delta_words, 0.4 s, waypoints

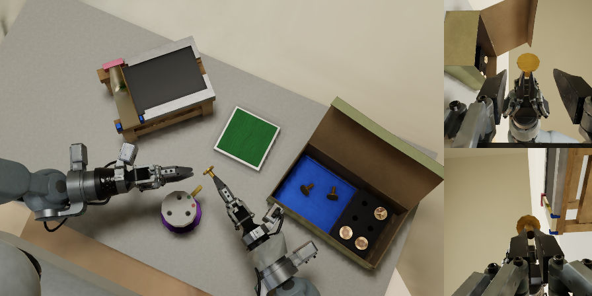R -11 1162 221, -55 0 83, 0 100 0, 9. L -71 1162 238, 99 0 13, 0 -100 0, 46. Camera 1380, 0 97 24, 100 0 0

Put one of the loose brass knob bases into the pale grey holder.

R down 1 close 9 L right 30 down 1 away 3 tipaway 0 close 1
